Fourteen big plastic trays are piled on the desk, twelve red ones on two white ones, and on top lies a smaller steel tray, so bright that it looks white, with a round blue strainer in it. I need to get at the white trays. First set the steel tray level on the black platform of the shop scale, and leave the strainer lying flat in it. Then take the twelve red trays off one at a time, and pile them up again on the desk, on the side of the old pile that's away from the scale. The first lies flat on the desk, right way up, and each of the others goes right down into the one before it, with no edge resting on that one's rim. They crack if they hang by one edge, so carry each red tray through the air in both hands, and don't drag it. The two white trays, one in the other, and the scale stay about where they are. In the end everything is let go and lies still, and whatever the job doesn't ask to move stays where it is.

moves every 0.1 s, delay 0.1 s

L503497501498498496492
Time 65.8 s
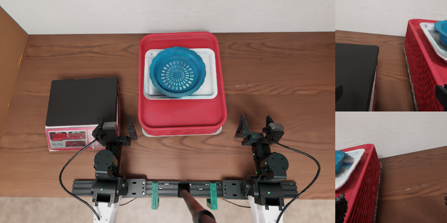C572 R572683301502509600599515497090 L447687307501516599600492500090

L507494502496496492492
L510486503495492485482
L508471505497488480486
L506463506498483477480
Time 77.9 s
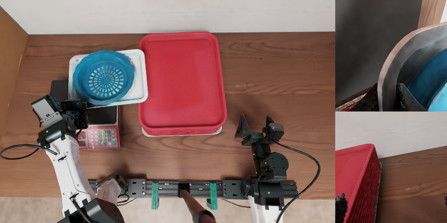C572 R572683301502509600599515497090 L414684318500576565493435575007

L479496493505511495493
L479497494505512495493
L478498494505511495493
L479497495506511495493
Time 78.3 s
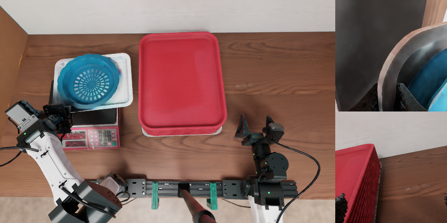C572 R572683301502509600599515497090 L400685314500576564493436576007

L478497495507510495493
L478497496507510495493
L478497496508510494493
L484501498508510494493
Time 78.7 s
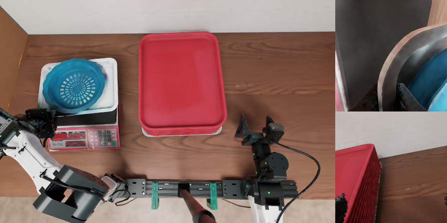C572 R572683301502509600599515497090 L386685310500577563494437577007

L490506500509509494493
L500516502508509494493
L506524504509508493493
L511518505509507493493
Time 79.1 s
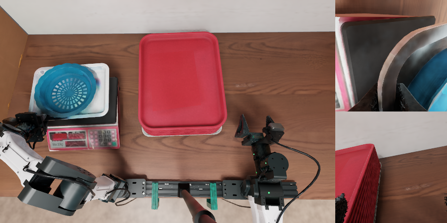C572 R572683301502509600599515497090 L377689309500577564497436577007

L520525502507506490493
L524529502506506489493
L524531501506505488493
L525530501505505487493
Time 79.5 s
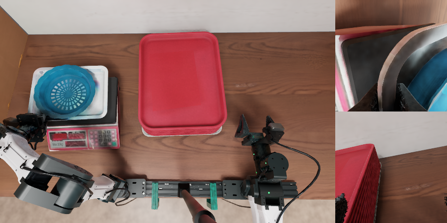C572 R572683301502509600599515497090 L375694309498576565500435576007

L525525501506505488493
L525521501506505488493
L525519501506505488493
L525519501506505488493
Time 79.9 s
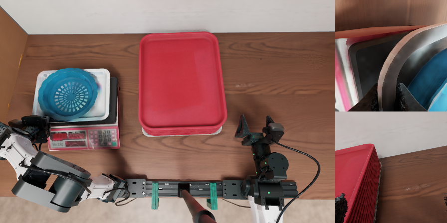C572 R572683301502509600599515497090 L375699309499576565500435576007

L525519501506505488493
L526519501506505488493
L525517500506505488493
L525515499505505488493
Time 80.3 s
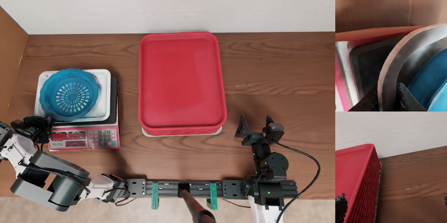C572 R572683301502509600599515497090 L375701310500575566500434575007

L524514499504505489493
L524513498504504489493
L524513498504504490493
L524513498504504489493
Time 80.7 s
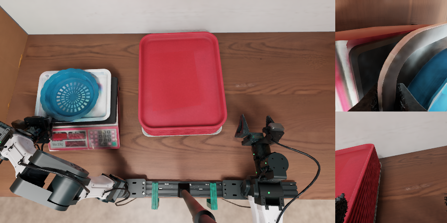C572 R572683301502509600599515497090 L376702310501575566499434575007

L520509499504504491493
L513503501504504494493
L509500502504503496493
L507498502503502497493
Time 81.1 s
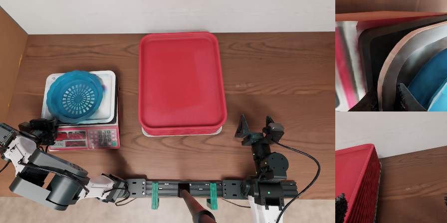C572 R572683301502509600599515497090 L380705309507574567497433574007

L505498502502501498493
L503498502
L501499501
hold
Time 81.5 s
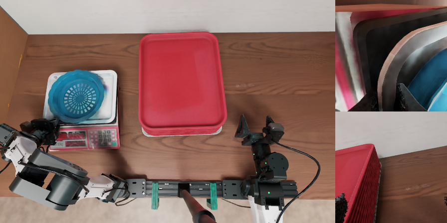C572 R572683301502509600599515497090 L381705310509572568497432573007

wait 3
L500501498
L500503496
L500505493
L499504494
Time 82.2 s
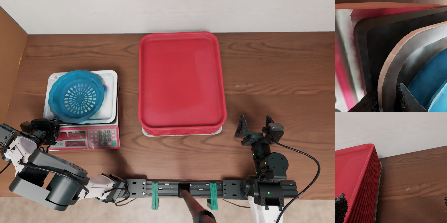C572 R572683301502509600599515497090 L382705309510572569496431572007

L499504495
L499504496
L499504496
L499504496
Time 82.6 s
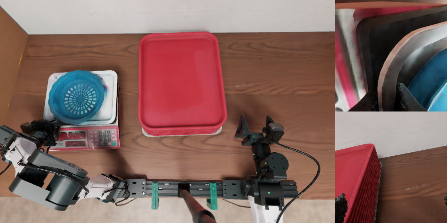C572 R572683301502509600599515497090 L382705309510571570497430572007

L499504496
L499504497
L499504497
L499504497
L499504497
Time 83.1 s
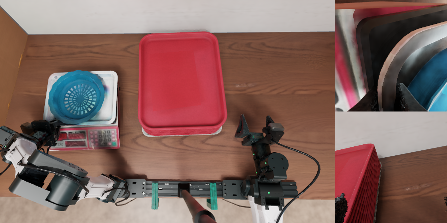C572 R572683301502509600599515497090 L382705309510571570498430571007

L499504497
L499504497
L499504497
L499503497
L499503497
L499503497
L500503498
L500503498
L500503498
L500498498499499499524
L500494498499499499524
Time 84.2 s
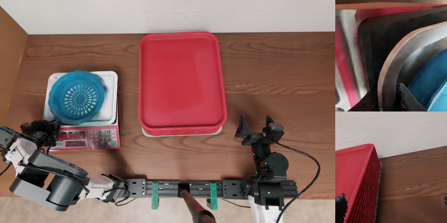C572 R572683301502509600599515497090 L382705309510571570497430571010

L498494499499500500517
L496498500
L496493506502503504500
L496492508503503503500
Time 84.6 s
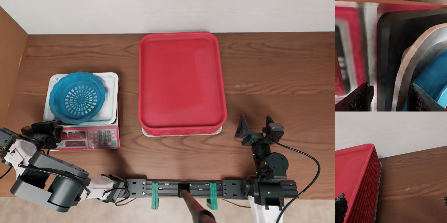C572 R572683301502509600599515497090 L382706306510574567492434575030

L497492508504504503500
L497492508504504503500
L497492508504504503500
L497492508504504503500
L497492508504503503500
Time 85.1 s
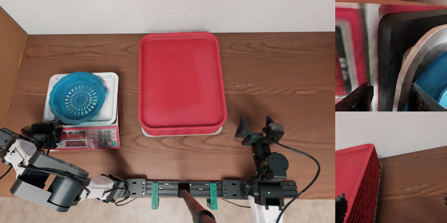C572 R572683301502509600599515497090 L382706306510574567493434575030

L498492506503502503500
L498494504502502502500
L498495503
L499497502
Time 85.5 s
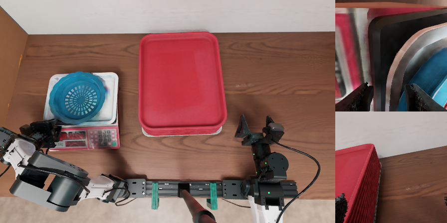C572 R572683301502509600599515497090 L381705307509573568495432573030

hold
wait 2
L500495495
L499490490
R500497500 L498478482500500500507
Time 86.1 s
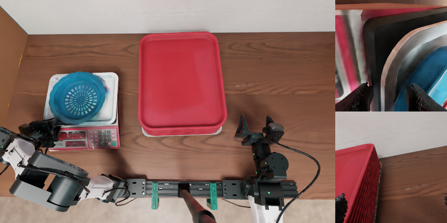C572 R572683301502509600599515497090 L382704307511572568496432573030

R500495500 L494468476501499502507
R499492501500500500492 L493462476503500506506
R499489503500500499492 L496460479503502509500
R498485507500500499494 L505467487503505511500
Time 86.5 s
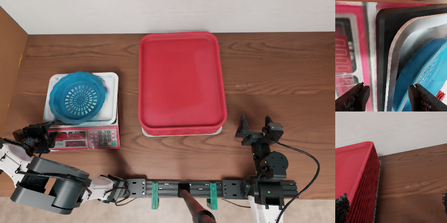C572 R573684301502512599599515496085 L381697300512573567493433574038

R496482511500500498500 L512475493503506513500
R493484518497500496500 L524482501503509516500
R491487524495501495500 L537490506502512517500
R492488528495502494494 L545497509501514518500
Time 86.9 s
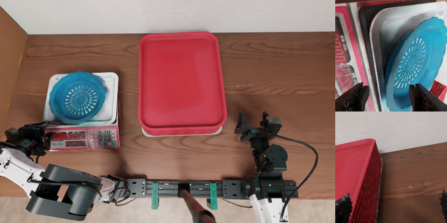C572 R570682306500516599599513498081 L385687299506571570509430570038

R493488528495502494494 L546502509500513519500
R494487529495502494495 L543504507499512519505
R493485530496502494500 L542505506498511518505
R491484530497502494500 L540506506497510518500
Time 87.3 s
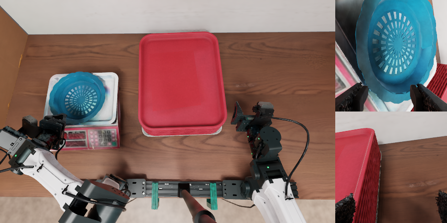C572 R567683316501529596600507497073 L401683306502568574541432561042

R491484530497501494500 L539507506497510519500
R491485530497501494495 L537508505497509519500
R491483531497501495495 L535509504497507519500
R490486531496501495495 L533510504498506519500
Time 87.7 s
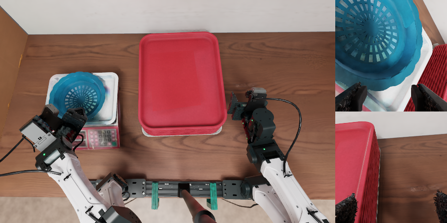C572 R564682325502536593600501497070 L415681310501566576563441550042

R489487531495501495500 L531509504498505520500
R489487531495501494500 L529510504498504520500
R489487531496500494500 L527510505498503520500
R489487531496500494495 L524510505498502521505
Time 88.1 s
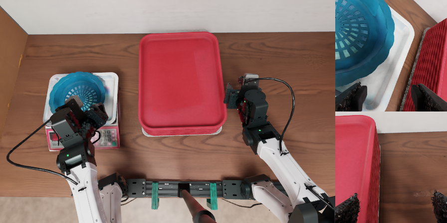C572 R561682335504546589600496498066 L431679315501562578582455535042

R488488531495500494495 L522509506498502522505
R488488532495500495495 L521508506499502523500
R488487532496500495500 L520507507500502523500
R488487532496500495500 L520508508500502524500
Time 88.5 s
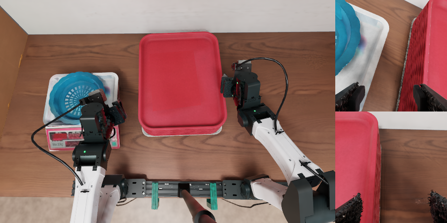C572 R557682344506554584600490499060 L446678319501560580594472520047

R487488532496500494500 L519507509501503525500
R487488533496500494495 L520504510502504526500
R487489532496500494495 L520500510503504526500
R488491532497500495500 L517499513504503524500
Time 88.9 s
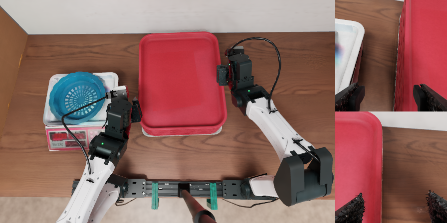C572 R554681354509561578599485501055 L460680322498559581600493507047

R489494531497500496500 L513495516505502521500
R492501531499500497500 L505498521505500516500
R493506531500500497500 L500504524504499512500
R496513529 L495512524503498508500
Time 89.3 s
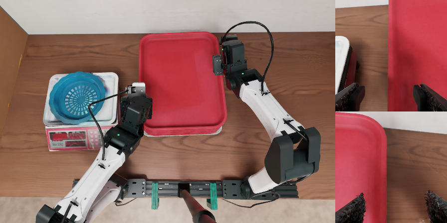C572 R551682364510565575598482502054 L467682328495556583599511499047

R497515528 L492517522501497506500
R499508520 L489514513500496505500
R500508513 L489520505499496504500
R500508509503500500500 L490520501500497502500
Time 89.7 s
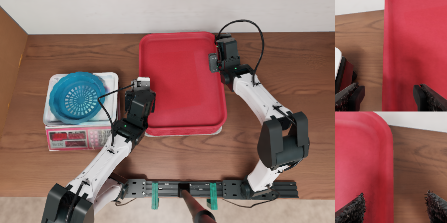C572 R550689370511567574598480504054 L469685335494553585599514498047

R501511507 L488527497498496503500
R501519502 L487530494496496504500
R502524499 L488526495496496503500
R502523499 L488522495497496503500
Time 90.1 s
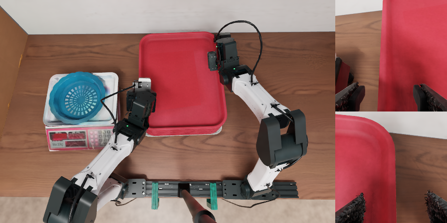C572 R549690373510563577598481503054 L469689337494552585599514498047

R502520499 L488521495498496503500
R502518500 L488521495498496502500
R502519499 L487521495497496503500
R502519499 L487520495497496503500
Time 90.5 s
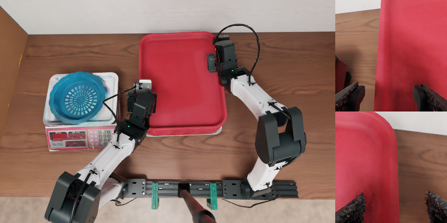C572 R549693373510563577598481503054 L469692337494552585599514498047

R502516498 L488517494497496503500
R502512499 L488515494497496502500
R502511498 L488513494498496502500
R502512498 L488512494498496502500
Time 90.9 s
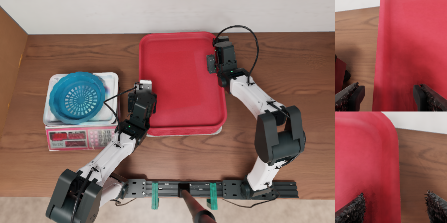C572 R549695373510563577598481503054 L469693337494552585599515498047

R502512498 L488513494497496502500
R502512498 L488512494497496502500
R502511498 L490509495498497502500
R502511498 L492506497499497502500
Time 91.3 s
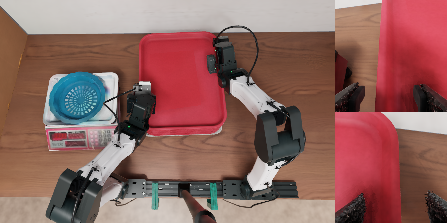C572 R549695373510563577598481503054 L468695336493553584599515499047

R502511498 L494503498
R502510498 L496501499
R502510497 L497501499
R502510497
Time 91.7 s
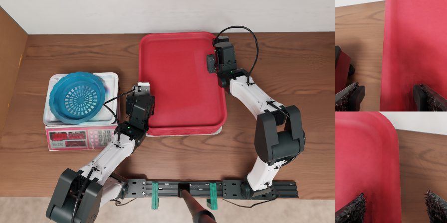C572 R549695373510563577598481503054 L467696336491553584599517500047

R502510497
R502510497
R502510497
R502507497 L500502499
R502504497 L500504499
R502501497 L500505500
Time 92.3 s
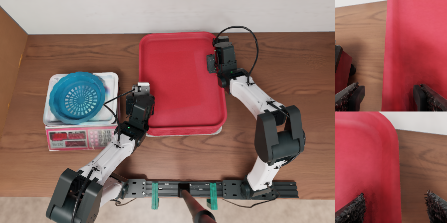C572 R549695373510563577598481503054 L466696336490553584599517501047

R502498498 L500506499
R502497499 L500506499
R502497499 L501506499
R502497499 L501506499
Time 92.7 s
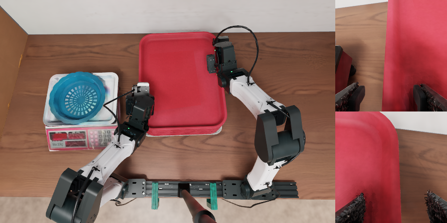C572 R549695373510563577598481503054 L466696336490552585599516501047

R502497499 L501506499
R502497499 L500506499
R502497499 L501506499
R502497500 L501506499
R501497500 L501505499
